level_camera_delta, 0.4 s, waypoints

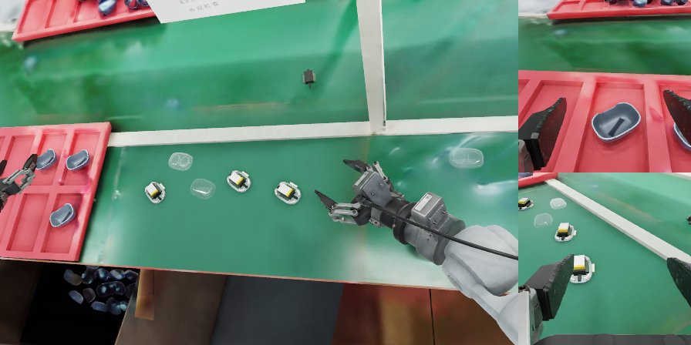R -66 746 337, -67 35 66, 70 1 71, 80. L -791 740 471, -5 38 93, 100 0 6, 79. Camera 846, -24 87 43, 96 27 0

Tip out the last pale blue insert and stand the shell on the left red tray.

done
